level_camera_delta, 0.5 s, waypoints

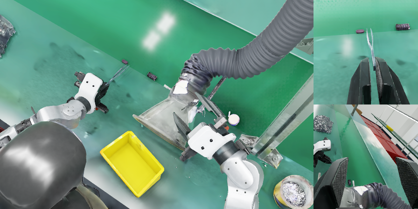R 61 619 292, -57 2 82, 69 -53 49, 56. L -150 897 497, 45 44 78, 84 9 -54, 5. Camera 964, 0 90 43, 100 0 0

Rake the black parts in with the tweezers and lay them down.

R500500500500500500499 L480547454495495494495
